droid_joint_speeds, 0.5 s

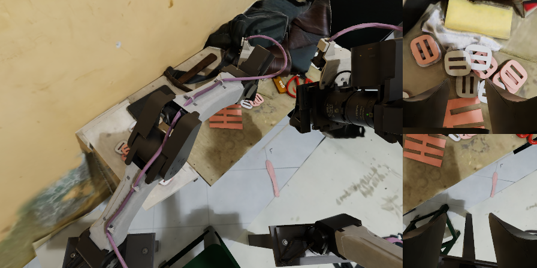R joints 11 64 64 -51 1 0, 268 -219 200, 62 10 -78, 18 -98 1, 61. L joints -43 142 120 -26 -19 -21, 477 -117 38, 69 -19 -70, -26 -97 1, 50. Camera 25 56 619, 44 -5 -89, -5 -100 3

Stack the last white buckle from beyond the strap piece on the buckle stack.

[0.00, 0.00, 0.00, 0.00, 0.00, 0.00, 0.30, 0.00, 0.00, 0.00, 0.00, 0.01, 0.01, 0.42]
